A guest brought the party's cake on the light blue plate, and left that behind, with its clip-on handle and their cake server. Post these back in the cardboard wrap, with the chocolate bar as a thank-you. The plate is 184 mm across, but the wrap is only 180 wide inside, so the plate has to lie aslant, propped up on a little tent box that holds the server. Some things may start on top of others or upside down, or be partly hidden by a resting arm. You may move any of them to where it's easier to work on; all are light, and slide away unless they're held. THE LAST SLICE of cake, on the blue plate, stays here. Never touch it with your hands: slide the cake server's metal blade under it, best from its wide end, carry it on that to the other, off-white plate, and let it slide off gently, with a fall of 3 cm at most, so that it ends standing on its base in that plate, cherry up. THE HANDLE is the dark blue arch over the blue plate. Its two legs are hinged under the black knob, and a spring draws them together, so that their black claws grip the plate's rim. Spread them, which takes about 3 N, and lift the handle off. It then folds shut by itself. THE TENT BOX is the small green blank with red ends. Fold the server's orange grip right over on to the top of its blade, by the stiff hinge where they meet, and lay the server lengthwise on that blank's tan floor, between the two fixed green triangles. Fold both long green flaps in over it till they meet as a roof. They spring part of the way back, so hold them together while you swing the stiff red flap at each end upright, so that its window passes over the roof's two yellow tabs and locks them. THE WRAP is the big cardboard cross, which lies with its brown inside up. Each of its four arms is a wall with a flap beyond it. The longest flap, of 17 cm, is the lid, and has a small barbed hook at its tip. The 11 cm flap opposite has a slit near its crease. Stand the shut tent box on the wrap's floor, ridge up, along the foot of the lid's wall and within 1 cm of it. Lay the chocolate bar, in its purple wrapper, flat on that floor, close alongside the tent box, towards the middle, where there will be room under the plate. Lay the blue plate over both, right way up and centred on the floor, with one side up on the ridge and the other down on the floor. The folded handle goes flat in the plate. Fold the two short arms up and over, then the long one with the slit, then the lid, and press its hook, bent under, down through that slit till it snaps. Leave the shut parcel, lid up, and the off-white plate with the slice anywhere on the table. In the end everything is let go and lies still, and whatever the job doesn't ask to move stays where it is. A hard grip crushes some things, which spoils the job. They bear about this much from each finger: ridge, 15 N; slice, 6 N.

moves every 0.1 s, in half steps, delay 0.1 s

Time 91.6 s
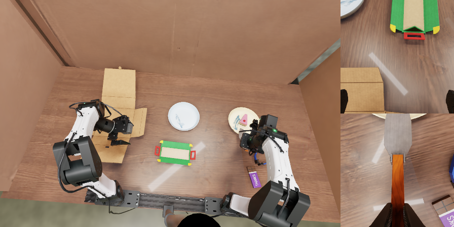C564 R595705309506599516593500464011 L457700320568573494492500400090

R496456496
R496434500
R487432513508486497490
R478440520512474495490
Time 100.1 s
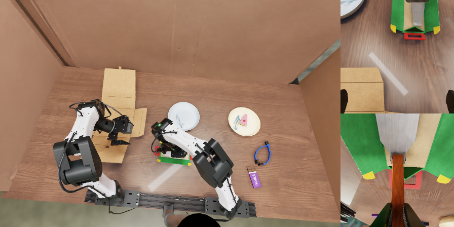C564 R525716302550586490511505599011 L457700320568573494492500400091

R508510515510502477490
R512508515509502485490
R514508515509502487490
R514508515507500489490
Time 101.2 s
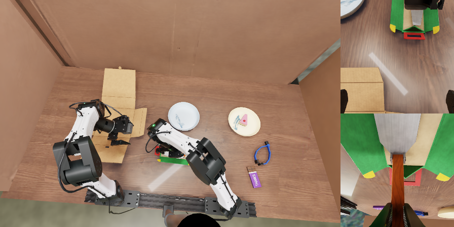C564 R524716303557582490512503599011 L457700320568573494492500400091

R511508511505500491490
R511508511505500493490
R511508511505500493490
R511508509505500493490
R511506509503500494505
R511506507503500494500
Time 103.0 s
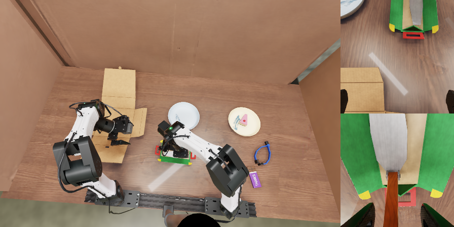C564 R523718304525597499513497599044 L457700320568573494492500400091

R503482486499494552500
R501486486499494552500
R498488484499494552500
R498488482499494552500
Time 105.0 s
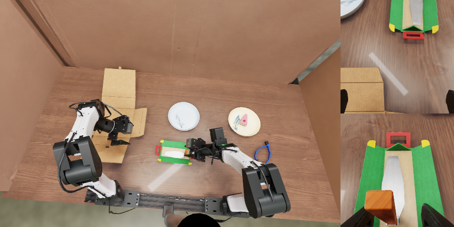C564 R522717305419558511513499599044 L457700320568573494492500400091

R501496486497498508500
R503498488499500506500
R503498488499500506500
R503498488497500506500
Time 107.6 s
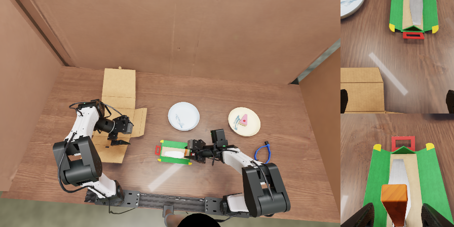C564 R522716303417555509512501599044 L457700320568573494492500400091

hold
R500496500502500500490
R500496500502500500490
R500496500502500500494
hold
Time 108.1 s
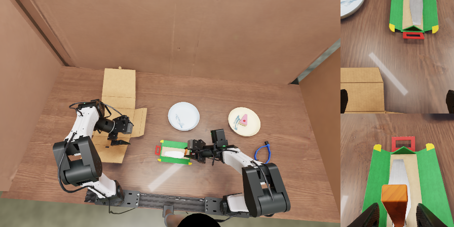C564 R522716303417554509512501599035 L457700320568573494492500400091

hold
hold
R500496502502500500476
R500496502502500500476
R500498502502500500488
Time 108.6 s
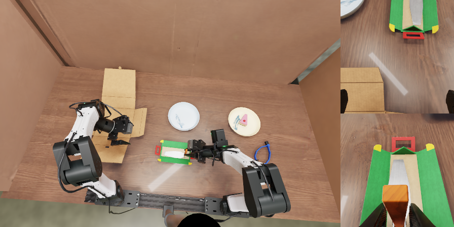C564 R522716303417554509512501599017 L457700320568573494492500400091

hold
hold
hold
R500498500500500500488
R500498500500500500488
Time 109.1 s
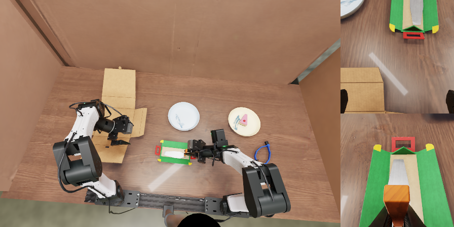C564 R522716303417554510512501599012 L457700320568573494492500400091

R500498500500500500490
R500498500500500500490
R500498500500500500490
R500498502
R500500502500500496490
R495500509498500482490
R489498515497500466490
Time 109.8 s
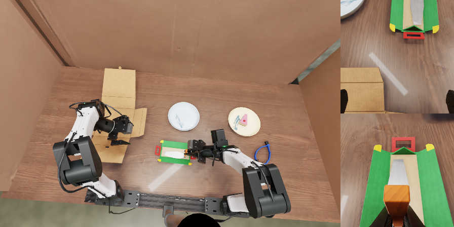C564 R523716302417555509512502599011 L457700320568573494492500400091

R485500528499500452490
R483504534502502445490
R485510534502506443490
R487512533502508441490
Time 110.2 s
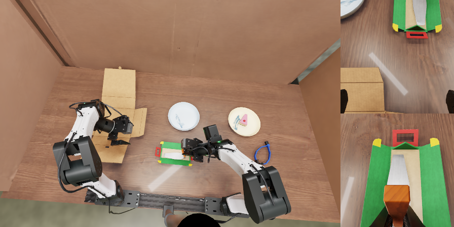C564 R519715302429571503508504600011 L457700320568573494492500400091

R489514533502510441490
R489520533500512440490
R493530529500512438490
R493532529500512438490
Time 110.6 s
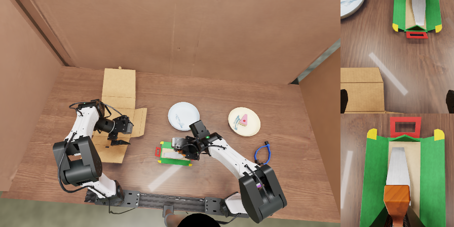C564 R516716303450587501507503600011 L457700320568573494492500400091

R495532529502512439490
R495530529504512439490
R499530528504510439490
R497530528506510439490
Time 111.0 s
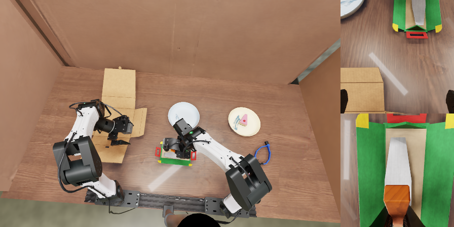C564 R513719303477597497508505600011 L457700320568573494492500400091

R499532528508508441490
R499532526508506441490
R503524526510506457490
R503524526510506463490
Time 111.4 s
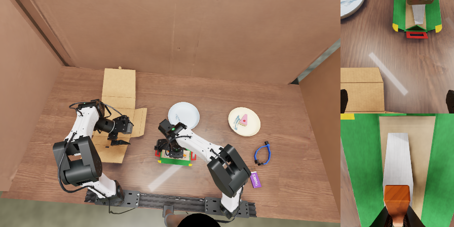C564 R512723303504600493509506599011 L457700320568573494492500400091

R502520522510506463490
R498524518508502463490
R496528517508502463490
R496526517506502463490
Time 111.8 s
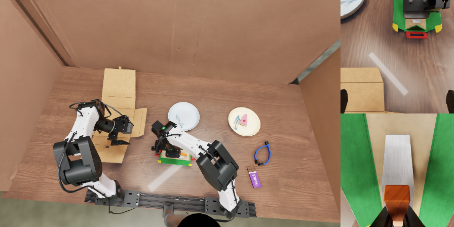C564 R512725304521598493511505599011 L457700320568573494492500400091

R498522516509502471490
R498520518510500477490
R498514516511500485490
R498512516509500489490
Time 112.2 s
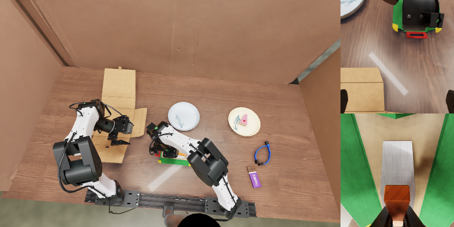C564 R512726304532594492512504599011 L457700320568573494492500400091

R497512514507500489490
R497512512507498491490
R497512512507498491490
R497512510507498491490
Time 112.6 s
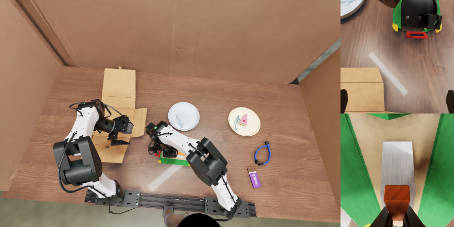C564 R512726305533594492512504599011 L457700320568573494492500400091

R497512510507498491490
R497512510507498491490
R497512510507498491490
R497512510507498493490
R497510508505500493490
R497506508
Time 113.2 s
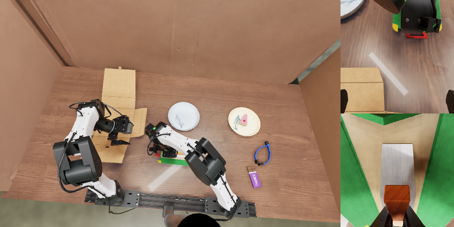C564 R512727305536593494512502599011 L457700320568573494492500400091

R497506506
R498504504
R498504504
R500504504
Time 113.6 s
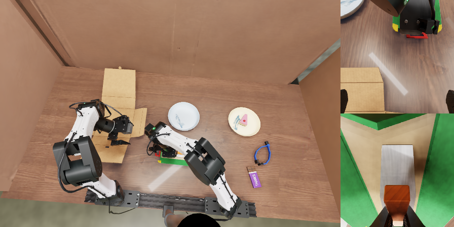C564 R512727306536593495512501599011 L457700320568573494492500400091

R498504504
R498504504
R498504504
R498504504
R498504504
R500504502
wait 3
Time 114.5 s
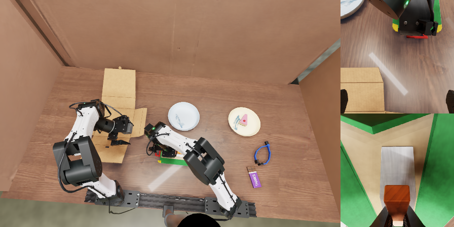C564 R512728306537593496512500599011 L457700320568573494492500400091

R500500500500500500506
hold
hold
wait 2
R500500500500500500514
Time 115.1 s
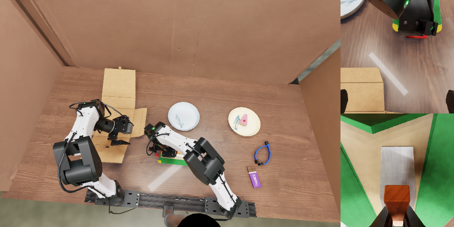C564 R512728306537593496512500599011 L457700320568573494492500400091

R500500500500500500513
R500500500500500500508
hold
hold
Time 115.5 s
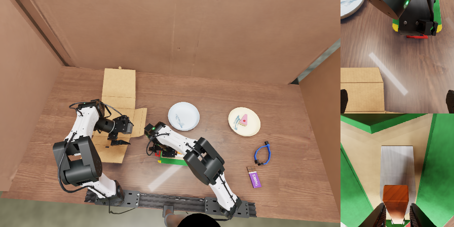C564 R512728306537593496512500599023 L457700320568573494492500400091

hold
R500500500501500510510
R500500500502500520510
R504498496501500532507
R505482491500498542500
R503480492499498552500
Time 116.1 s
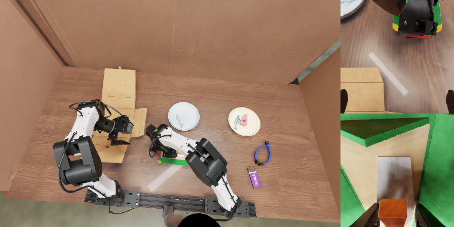C564 R511730307529596499512497599033 L457700320568573494492500400091

R503478490498496555500
R501478486498494555505
R498478484498494555505
R498482482498492555500
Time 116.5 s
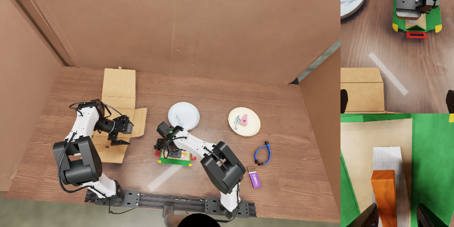C564 R512730308503600503514497599037 L457700320568573494492500400091

R500482482500492554500
R498482482500492556500
R498482482500492556500
R498484480500490556500
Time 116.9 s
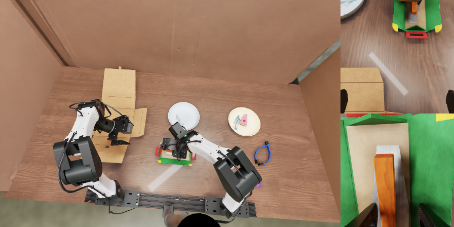C564 R512730308476597506515497599038 L457700320568573494492500400091

R498486480502490556500
R498486478502490554500
R498488476502490554500
R498488476501490546496
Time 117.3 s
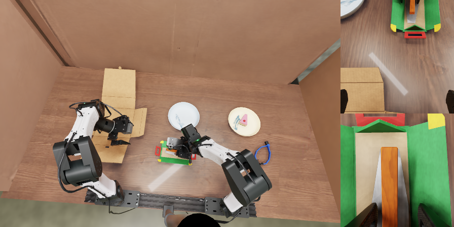C564 R512730309451587510515497599038 L457700320568573494492500400091

R499490474498490540500
R501490474497492530500
R500490478498492524500
R498490480498492518500
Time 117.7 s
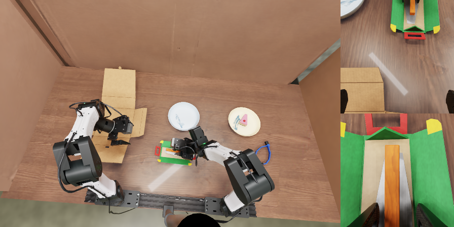C564 R512729308437577510515499599035 L457700320568573494492500400091

R498492482499494512500
R502494484499494510500
R503494486499496508500
R503494486499496508500
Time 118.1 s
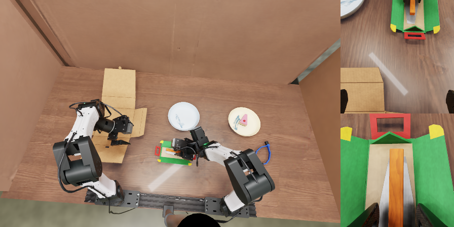C564 R511729307434575509514500599035 L457700320568573494492500400091

R503496486499496506500
R503496486499496506500
R503496486499496506500
R503496486499496506500
R503496486499496506500
R503494490501498506500
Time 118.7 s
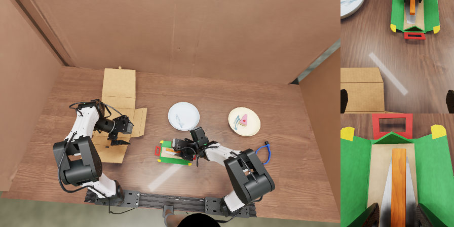C564 R512729307434575508513500599035 L457700320568573494492500400091

R502492496503498506500
R500490500
R498490502
R498490504
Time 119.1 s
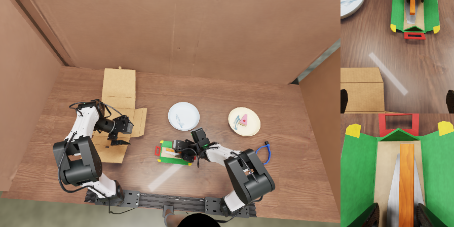C564 R512730305433574507512502599035 L457700320568573494492500400091

R498490504
R500490504
R500490504
R500490504
R498490502
R498490502
R498492502
R498492502
R498492502
R500492502
R498480502
R498468502
R498470504
